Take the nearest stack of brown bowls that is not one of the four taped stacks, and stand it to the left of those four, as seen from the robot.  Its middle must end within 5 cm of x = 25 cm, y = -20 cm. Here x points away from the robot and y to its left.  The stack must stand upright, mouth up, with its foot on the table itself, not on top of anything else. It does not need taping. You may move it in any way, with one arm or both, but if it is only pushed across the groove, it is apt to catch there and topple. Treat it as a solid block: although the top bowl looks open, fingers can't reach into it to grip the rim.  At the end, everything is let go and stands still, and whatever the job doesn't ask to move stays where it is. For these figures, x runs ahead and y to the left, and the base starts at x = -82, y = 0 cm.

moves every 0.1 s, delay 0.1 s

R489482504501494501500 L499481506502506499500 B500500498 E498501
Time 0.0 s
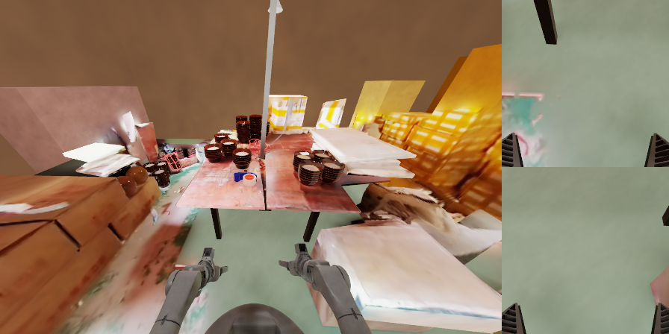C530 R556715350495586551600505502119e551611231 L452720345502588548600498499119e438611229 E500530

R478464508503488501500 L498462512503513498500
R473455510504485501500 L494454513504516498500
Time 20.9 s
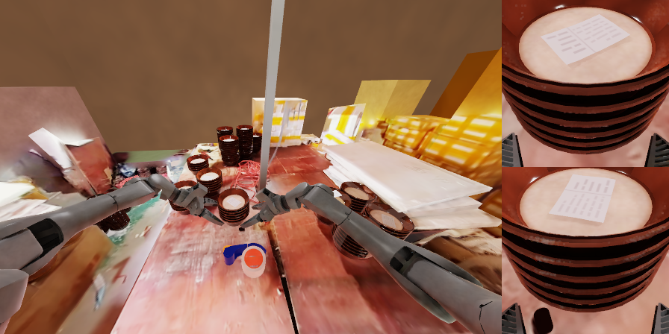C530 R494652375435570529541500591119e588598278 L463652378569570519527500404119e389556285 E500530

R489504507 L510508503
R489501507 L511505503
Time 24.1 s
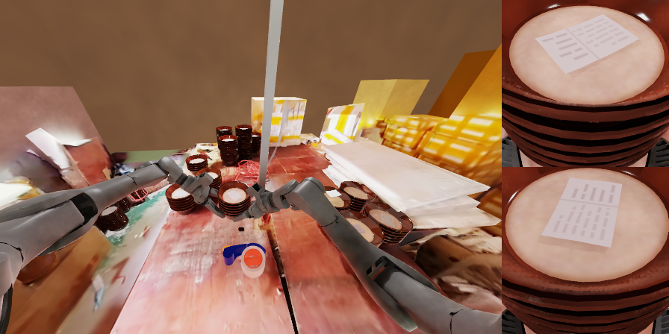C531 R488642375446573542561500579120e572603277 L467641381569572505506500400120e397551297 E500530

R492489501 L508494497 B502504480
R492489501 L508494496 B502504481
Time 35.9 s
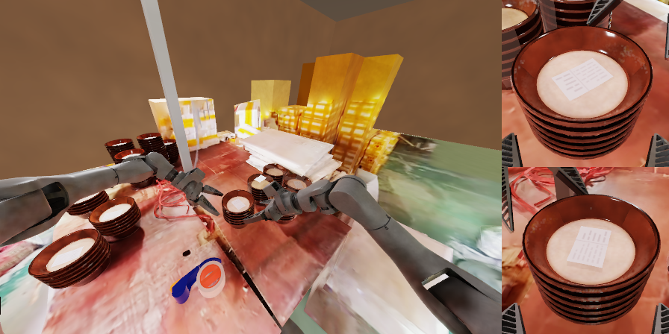C531 R503625363439568541557502582119e596596273 L462626376573568505507499400120e390537292 E500530

R512467507502493500500e534466518 L491465495501491498500
R512483511503497499500 L494483497500495499500
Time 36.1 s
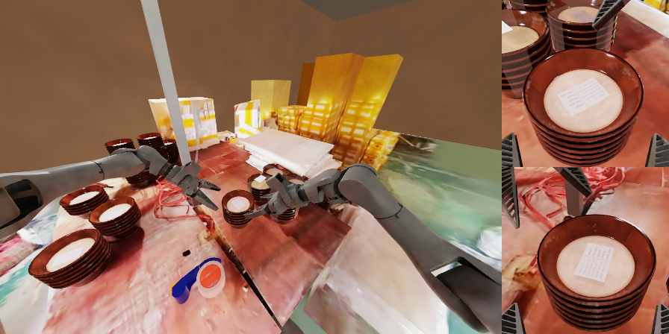C531 R504618363436567537552502586119e601591277 L461619375574567509513500401120e387534287 E500530

R508495508 L496494500e497492495
R503502503 L499498501
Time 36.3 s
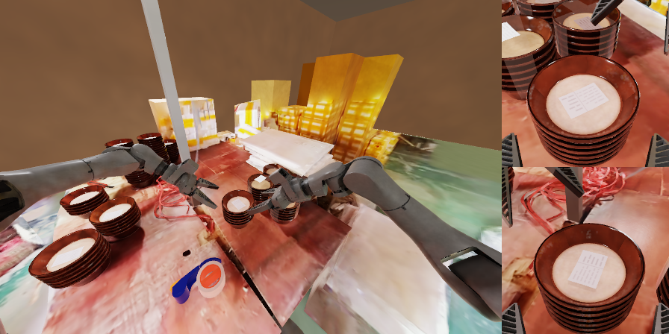C531 R505616365436567538551500586119e604589278 L460619374573567510514499401120e386532285 E500530

R502502502 L499495504
R501502502 L499496503
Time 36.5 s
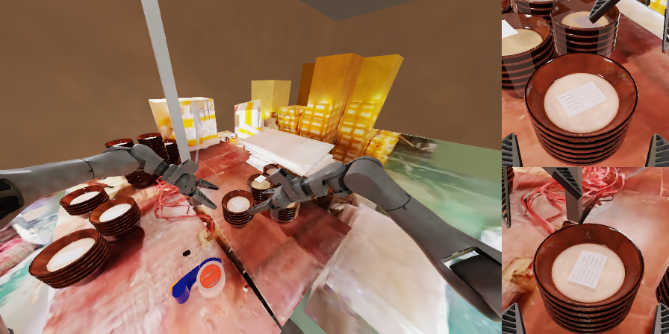C531 R505616365436567538551500586119e604588278 L460618374573567510514499401120e386532286 E500530

R502502502 L499498502
R502501502
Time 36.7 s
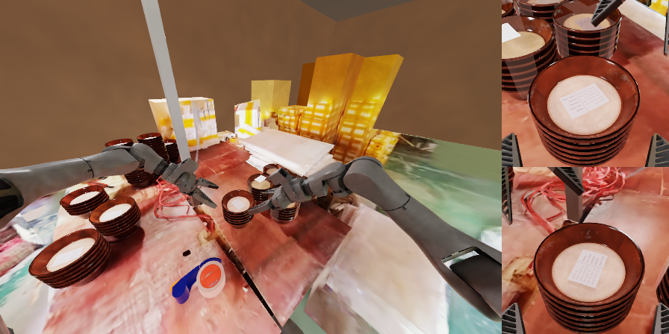C531 R505617365436567538551500586119e604588278 L460617375574567510514500401120e386532286 E500530

R501500502
hold
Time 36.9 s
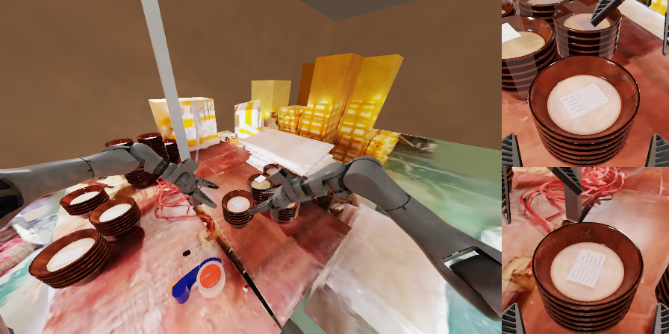C531 R506617365436567538551500586119e604588278 L460617375573567510514500401120e386532286 E500530

hold
hold
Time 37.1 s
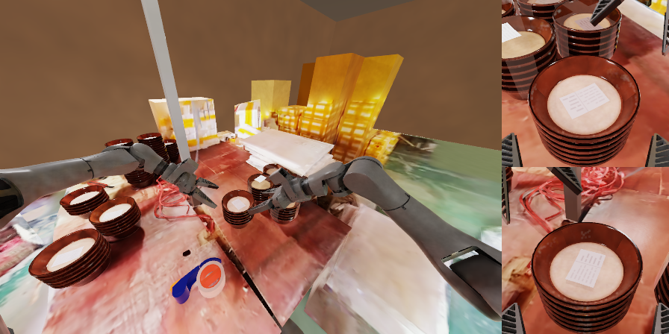C531 R506617365436567538551500586119e604588278 L460618375573567510514500401120e386532286 E500530

hold
hold
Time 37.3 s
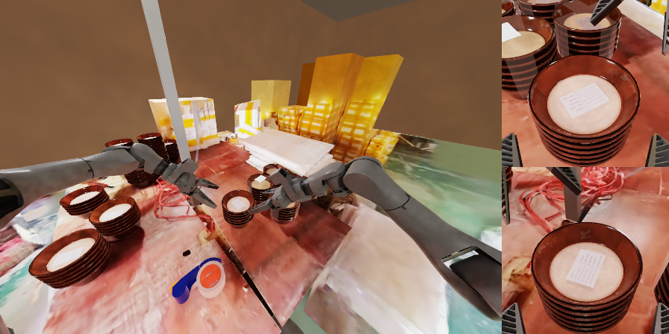C531 R506617365436567538551500586119e604588278 L460618375573567510514500401120e386532286 E500530

hold
hold
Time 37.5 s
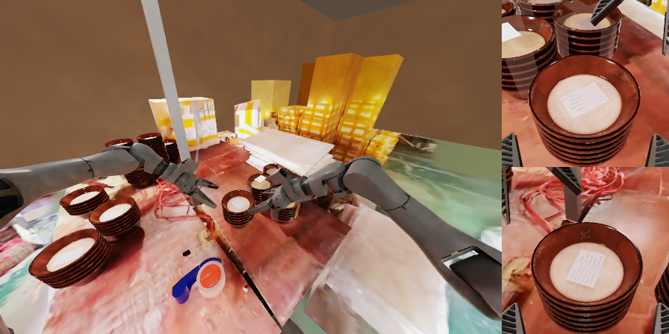C531 R506617365436567538551500586119e604588278 L460617375573567510514500401120e386532286 E500530

hold
hold
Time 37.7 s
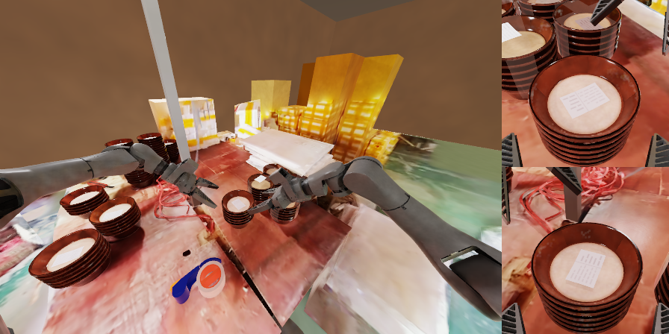C531 R506617365436567538551500586119e604588278 L460617375573567510514500401120e386532286 E500530

hold
hold
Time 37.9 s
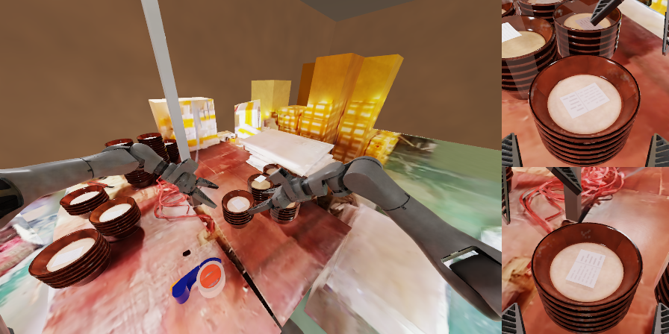C531 R506617365436567538551500586119e604588278 L460617375573567510514500401120e386532286 E500530

hold
hold
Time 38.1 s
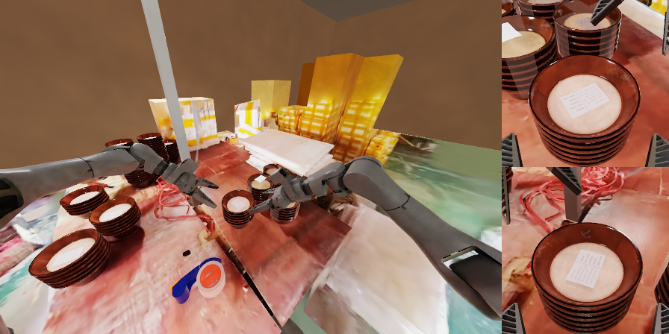C531 R506617365436567538551500586119e604588278 L460617375573567510514500401120e386532286 E500530

done
